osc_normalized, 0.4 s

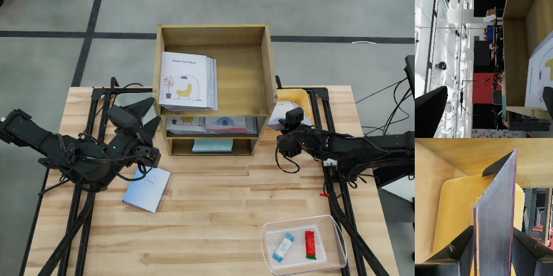R 169 -257 102, 75 43 -50, 50 13 86, 26. L 19 138 466, 83 -56 0, -1 0 -100, 79. Camera -304 10 1029, 41 1 -91, 0 -100 -1

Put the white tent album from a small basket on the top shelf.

[-0.012, -0.003, 0.050, 0.000, 0.000, 0.000, 1.00, -0.001, -0.001, -0.002, 0.000, 0.000, 0.000, -1.00]
